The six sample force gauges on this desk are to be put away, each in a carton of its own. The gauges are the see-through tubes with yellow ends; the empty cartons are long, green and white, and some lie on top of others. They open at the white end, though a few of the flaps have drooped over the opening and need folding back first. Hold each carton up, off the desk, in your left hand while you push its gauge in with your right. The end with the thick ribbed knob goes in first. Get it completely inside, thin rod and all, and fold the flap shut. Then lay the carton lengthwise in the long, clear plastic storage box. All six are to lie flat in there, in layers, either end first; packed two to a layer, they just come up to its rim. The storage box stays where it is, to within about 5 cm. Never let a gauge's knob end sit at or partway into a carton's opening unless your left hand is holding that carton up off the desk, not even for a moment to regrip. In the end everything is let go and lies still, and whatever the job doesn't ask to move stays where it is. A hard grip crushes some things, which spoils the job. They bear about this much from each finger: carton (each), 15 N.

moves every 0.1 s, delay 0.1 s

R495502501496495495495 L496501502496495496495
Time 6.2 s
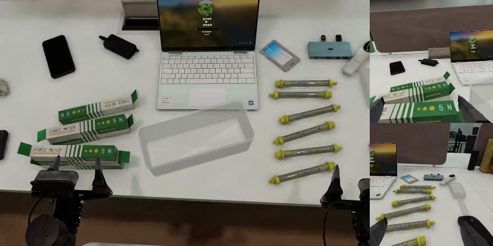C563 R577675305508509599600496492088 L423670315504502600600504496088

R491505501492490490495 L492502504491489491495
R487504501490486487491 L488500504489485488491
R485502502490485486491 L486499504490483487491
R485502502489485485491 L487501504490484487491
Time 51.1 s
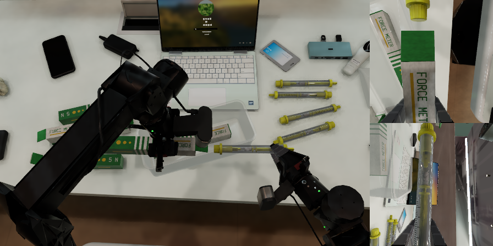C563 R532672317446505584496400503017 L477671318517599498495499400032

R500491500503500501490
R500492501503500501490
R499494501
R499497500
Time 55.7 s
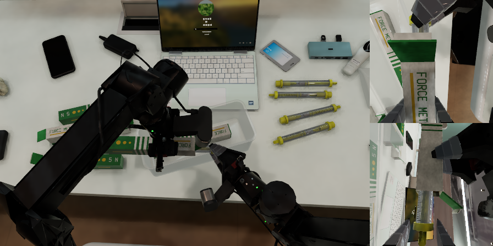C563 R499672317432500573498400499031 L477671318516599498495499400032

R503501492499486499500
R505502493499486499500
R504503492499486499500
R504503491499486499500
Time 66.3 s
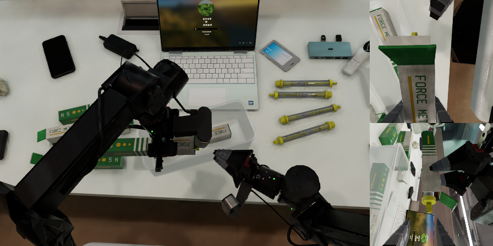C563 R501671313414502551498400499031 L476671319515599498495499400032

hold
R490497507500500495500
R479494514500500490500
R481495515500500492500
R489502511499500496500
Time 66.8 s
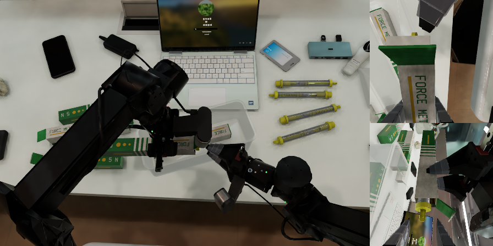C563 R496669316414506551492400499031 L476671319515599498495499400032

R495504505499499498474
R498501502500500500474
R499499501500500500486
hold
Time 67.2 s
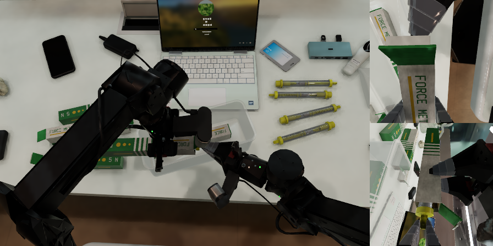C563 R494670318414509551489401500008 L476671319515599498495499400032

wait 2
R500496500
R500493499
R497494499
R494497500
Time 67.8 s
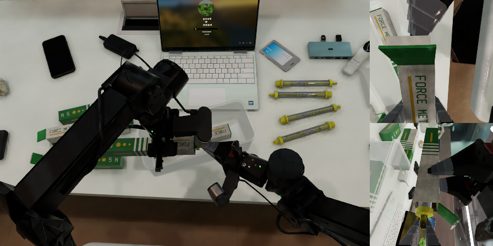C563 R494669318415510551489401500008 L476671319515599498495499400032

R493499500
R492501500
R492502500
R492503500
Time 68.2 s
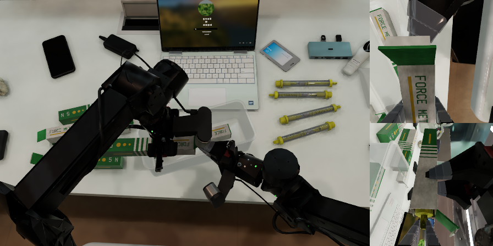C563 R491669318415510551489401500007 L476671319515599498495499400032

R495503500500500501508
R498502500500500500508
R500500500500500500506
hold
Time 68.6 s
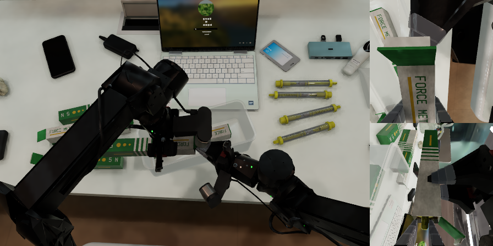C563 R490669318415509551489401500014 L476671319515599498495499400032

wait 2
R509498500
R518497500
R518498500
R514500499
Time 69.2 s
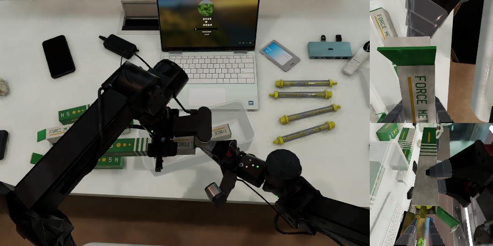C563 R494668318415509552489401499014 L476671319515599498495499400032

R507501498500498500485
R503501498500499500485
R500501498500499500495
hold
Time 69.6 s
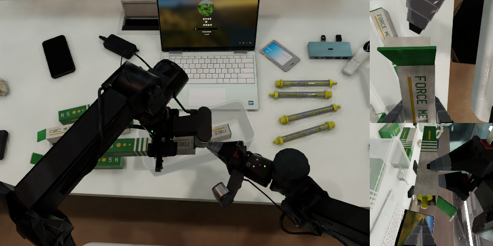C563 R497668318415509551489401500000 L476671319515599498495499400032

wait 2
R492500499
R484501500
R479501501
R480501502
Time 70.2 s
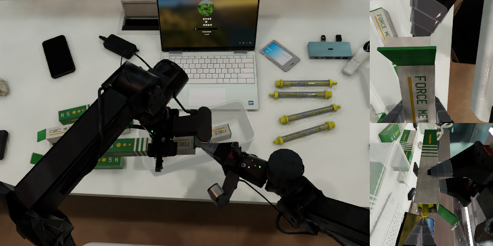C563 R492669318414509550489401499000 L476671319515599498495499400032

R486500503
R492500503
R506495502
R518490501
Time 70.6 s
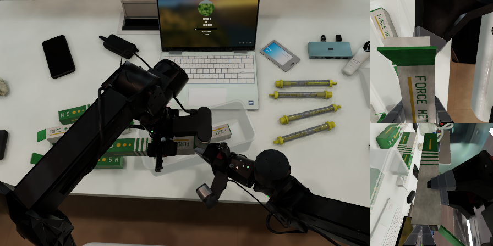C563 R488669318414509550489401499000 L476671319515599498495499400032

R525482500
R526479499
R515476499
R504476499
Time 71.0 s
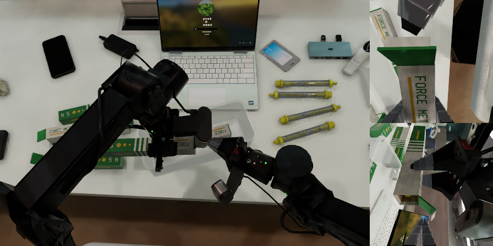C563 R498660318414507551490400498000 L476671319515599498495499400032

R492484500
R485493500
R483505501
R485510503
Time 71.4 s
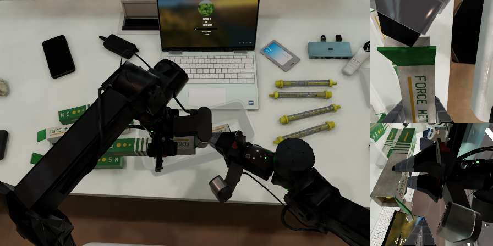C563 R493656318414509550489401499000 L476671319515599498495499400032

R496512503
R505511502
R508518500
R506523500
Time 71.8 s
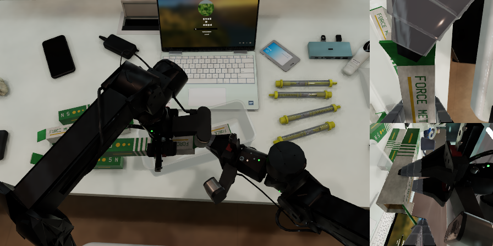C563 R493659318414508551490401498000 L476671319515599498496499400032

R502524499
R499519500
R495514501
R492511501
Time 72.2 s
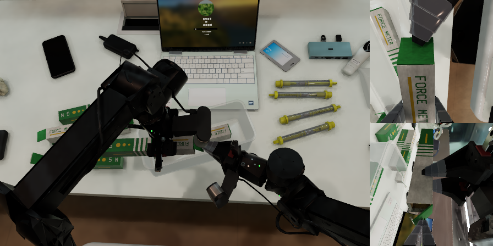C563 R494667318414509551489401499000 L476671319515599498496499400032

R491506501
R490503501
R493499502
R495498501
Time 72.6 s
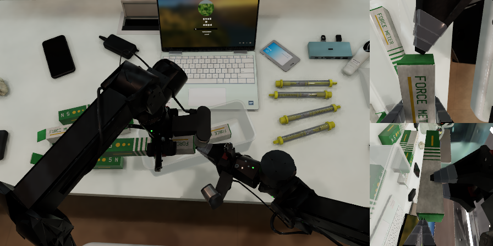C563 R491670318415509551489401499000 L476671319515599498496499400032

R512496500499500501538
R527495500498500501538 L502500499
R527496499498500501528
R528499498494501500508 L505503505501497502500
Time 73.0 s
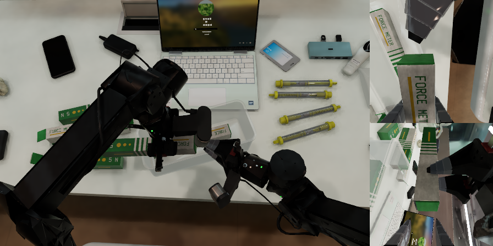C563 R496668318415508552490401499033 L476671319516599498496499400032

R533501497490502501500 L512505510502495502500
R538500498488504502500 L516509514502493503500
R525503498490502501500 L509507511502495503500
R525504497489503501500 L512508514502493504500
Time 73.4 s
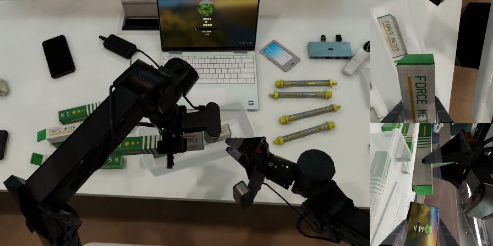C563 R510667317417511554493401509037 L482673322515599501501501400032

R532504497486504502500 L519509518503491505500
R537503497484505502500 L524514520503489506500
R537504496483504502500 L523513520503489506500
R536506495483504502500 L520510519504489505500
